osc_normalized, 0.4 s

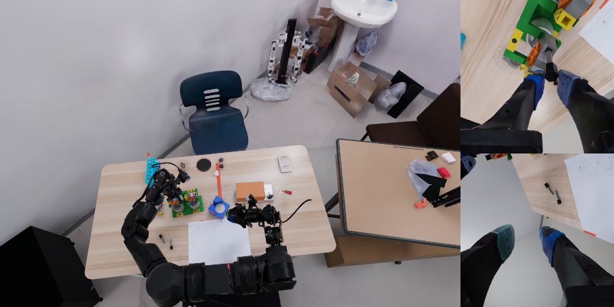R 252 -30 190, 19 88 -43, -37 -35 -86, 24. L 372 194 199, 1 0 -100, -81 -58 -1, 11. Camera -42 -37 1251, 50 -3 -87, -11 -99 -2

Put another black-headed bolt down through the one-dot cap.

[0.000, 0.000, 0.000, 0.000, 0.000, 0.000, 0.49, -0.002, 0.001, -0.079, 0.000, 0.000, 0.000, 1.00]
